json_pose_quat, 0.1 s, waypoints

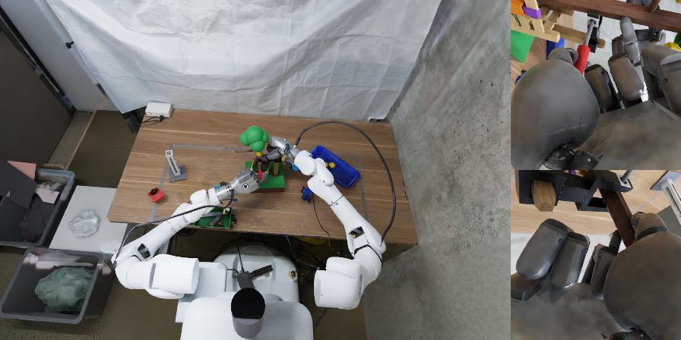R 595 31 242, -8 68 -73, -99 -12 0, 20, tips -28 -151 233, -26 -180 234, -7 -141 131, 15 -145 126, 32 -145 125. L 510 13 193, 84 -34 -42, 9 -68 73, 13, tips -45 150 234, -45 171 235, -17 134 146, 1 139 144, 16 149 121. Camera -128 5 1299, 51 3 -86, 8 -100 2
{"right": {"position": [0.595, 0.031, 0.242], "rotation": [0.242, -0.697, 0.616, 0.274], "gripper": 0.020, "thumb": [-0.028, -0.151, 0.233], "index": [-0.026, -0.180, 0.234], "middle": [-0.007, -0.141, 0.131], "ring": [0.015, -0.145, 0.126], "little": [0.032, -0.145, 0.125]}, "left": {"position": [0.510, 0.013, 0.193], "rotation": [0.329, 0.811, 0.228, 0.427], "gripper": 0.013, "thumb": [-0.045, 0.150, 0.234], "index": [-0.045, 0.171, 0.235], "middle": [-0.017, 0.134, 0.146], "ring": [0.001, 0.139, 0.144], "little": [0.016, 0.149, 0.121]}}

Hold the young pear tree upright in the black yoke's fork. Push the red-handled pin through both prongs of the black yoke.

{"right": {"position": [0.596, 0.015, 0.241], "rotation": [0.257, -0.689, 0.610, 0.296], "gripper": 0.000, "index": [-0.026, -0.179, 0.234], "little": [0.032, -0.144, 0.125]}, "left": {"position": [0.507, 0.014, 0.193], "rotation": [0.326, 0.811, 0.227, 0.430], "gripper": 0.000}}
